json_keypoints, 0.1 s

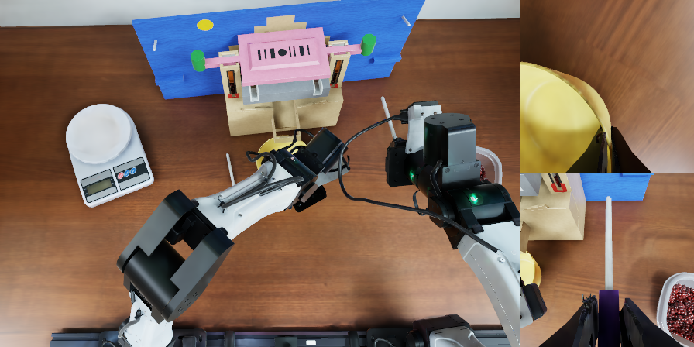R 334 -202 191, 67 7 -74, 10 -99 0, 13. L 325 -36 38, 33 -10 -94, -83 -51 -23, 5. Camera 29 38 895, 35 1 -94, -1 -100 -1
{"right": {"points": [253.8, -209.7, 279.6, 332.4, -185.2, 190.7, 335.8, -218.5, 190.8]}, "left": {"points": [285.5, -23.9, 150.6, 314.5, -42.7, 35.1, 334.8, -30.1, 40.7]}}

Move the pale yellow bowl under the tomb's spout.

{"right": {"points": [253.6, -209.5, 279.4, 332.9, -191.8, 190.5, 334.9, -211.7, 190.6]}, "left": {"points": [301.0, -21.9, 158.4, 331.7, -43.2, 43.9, 348.4, -33.2, 48.2]}}
